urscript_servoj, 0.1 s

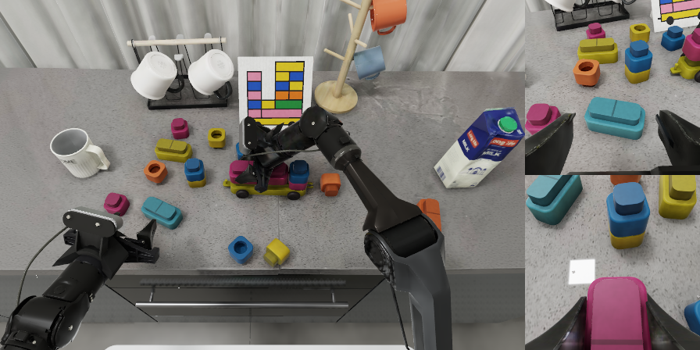R joints 22 129 -120 45 70 -74, 421 45 73, 0 71 -70, 100 -3 -2, 42. L joints -14 44 -29 0 17 1, 262 238 128, 87 -16 -47, -20 -98 -2, 60. Camera -3 5 697, 55 -1 -84, 0 -100 1
servoj([0.3804, 2.2524, -2.0997, 0.7816, 1.2163, -1.2847]) # right
rq_move(146) # right
servoj([-0.2465, 0.7594, -0.5104, -0.0051, 0.2927, 0.0092]) # left
rq_move(99) # left

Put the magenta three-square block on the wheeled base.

servoj([0.3790, 2.2531, -2.0918, 0.7902, 1.2147, -1.2961]) # right
rq_move(255) # right
